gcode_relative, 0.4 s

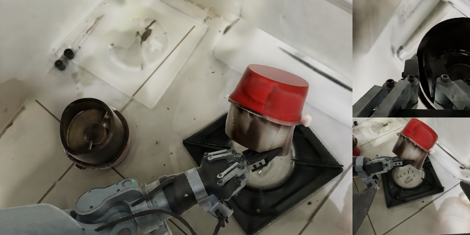R 246 -244 255, 65 41 -64, 54 -84 0, 101. L 358 -159 119, 59 -81 -4, 60 47 -65, 10. Camera 182 -157 861, 25 21 -94, 22 -96 -16

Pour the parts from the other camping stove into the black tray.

T2 G91 G1 X-7.7 Y2.7 Z-0.8 A5.0 B-7.1 C-2.2 S0.0
